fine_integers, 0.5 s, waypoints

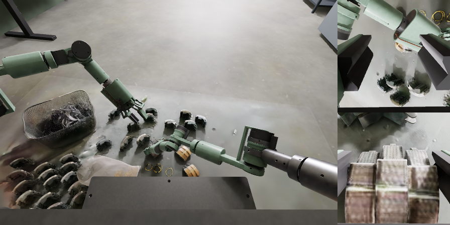R 578 102 34, 44 35 -82, 62 -78 0, 68. L 544 129 357, -30 -59 -75, 5 78 -63, 44. Base. Camera 107 0 928, 64 0 -77, 0 -100 0
57798,10180,3428,-26696,-9251,-8251,6840,54448,12889,35686,-2217,-27022,9431,4446,0,0,0

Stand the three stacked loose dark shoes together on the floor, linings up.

57786,10161,3392,-26708,-9264,-8244,6519,54474,12878,35711,-2205,-27037,9440,4600,0,1,-1
